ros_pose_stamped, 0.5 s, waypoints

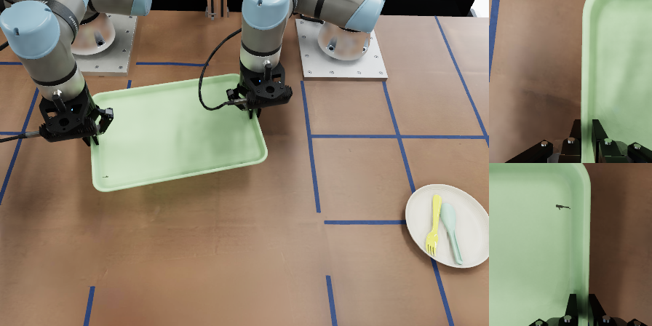R 395 -272 100, 0 0 -100, 21 -98 0, 12. L 315 88 100, -1 1 -100, 21 -98 -1, 12. Camera 857 17 801, -50 6 -87, 2 100 5
right_pose: {position: {x: 0.3949, y: -0.2717, z: 0.0998}, orientation: {x: -0.994, y: -0.108, z: 0.002, w: 0.000}}
right_gripper: {position: 0.0119}
left_pose: {position: {x: 0.3151, y: 0.0878, z: 0.0997}, orientation: {x: -0.994, y: -0.107, z: 0.003, w: 0.003}}
left_gripper: {position: 0.0122}

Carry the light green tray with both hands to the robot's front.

right_pose: {position: {x: 0.4544, y: -0.1849, z: 0.0854}, orientation: {x: -0.994, y: -0.107, z: 0.001, w: -0.001}}
right_gripper: {position: 0.0003}
left_pose: {position: {x: 0.3732, y: 0.1746, z: 0.0867}, orientation: {x: -0.994, y: -0.107, z: 0.000, w: 0.002}}
left_gripper: {position: 0.0000}
